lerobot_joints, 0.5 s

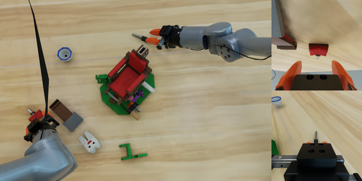R joints 19 137 -80 -15 31 -26, 549 -80 37, 42 70 -58, 86 -51 0, 26. L joints -57 114 -52 36 46 75, 289 284 52, 55 46 -69, -68 74 -5, 54. Camera 138 1 756, 30 -2 -95, -8 -100 0
{"right_j1.pos": 19.4, "right_j2.pos": 137.0, "right_j3.pos": -79.7, "right_j4.pos": -14.6, "right_j5.pos": 31.2, "right_j6.pos": -25.6, "right_grip.pos": 29, "left_j1.pos": -56.6, "left_j2.pos": 113.6, "left_j3.pos": -51.5, "left_j4.pos": 35.6, "left_j5.pos": 46.4, "left_j6.pos": 75.3, "left_grip.pos": 59}

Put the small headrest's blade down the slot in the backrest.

{"right_j1.pos": 19.4, "right_j2.pos": 137.0, "right_j3.pos": -79.7, "right_j4.pos": -14.6, "right_j5.pos": 31.2, "right_j6.pos": -25.6, "right_grip.pos": 29, "left_j1.pos": -55.9, "left_j2.pos": 115.2, "left_j3.pos": -50.9, "left_j4.pos": 34.2, "left_j5.pos": 47.0, "left_j6.pos": 76.8, "left_grip.pos": 60}
